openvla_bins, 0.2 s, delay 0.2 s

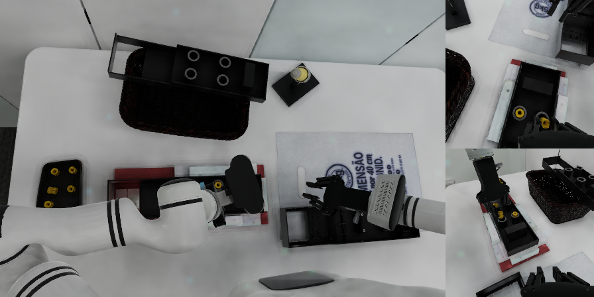R 200 96 783, -75 -11 65, 35 -90 26, 15. L -10 125 763, 13 14 98, 31 94 -17, 15. Camera 858, 14 -22 -97

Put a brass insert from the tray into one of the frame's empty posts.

128 128 128 128 128 128 68 130 128 130 128 128 128 0
